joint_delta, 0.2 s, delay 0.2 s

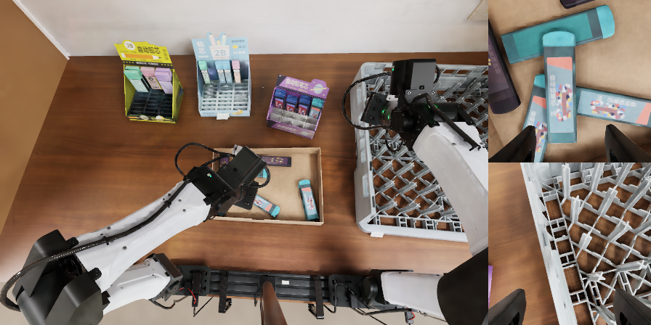R joints 3 89 69 -34 14 17, 408 -270 182, 58 -20 -79, -32 -95 0, 60. L joints -42 80 47 -40 -8 -22, 231 77 83, 31 -9 -94, -30 -95 -1, 44. Camera 40 10 750, 37 9 -93, 5 -100 -7

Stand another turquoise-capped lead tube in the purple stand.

R500500500500500500501 L509508486527506510499
